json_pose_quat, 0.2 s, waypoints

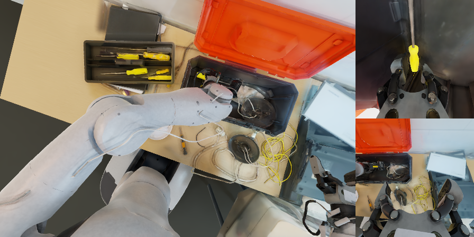R 459 -349 332, 78 21 -58, 26 -97 -1, 121. L 528 51 26, 40 23 -89, -86 -22 -45, 22. Camera 373 93 770, -9 -4 -100, 53 -85 -1
{"right": {"position": [0.459, -0.349, 0.332], "rotation": [0.062, -0.883, -0.113, -0.452], "gripper": 0.121}, "left": {"position": [0.528, 0.051, 0.026], "rotation": [0.220, -0.776, 0.584, -0.094], "gripper": 0.022}}

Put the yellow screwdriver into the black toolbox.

{"right": {"gripper": 0.117}, "left": {"position": [0.529, 0.051, 0.025], "rotation": [0.221, -0.775, 0.584, -0.095], "gripper": 0.000}}
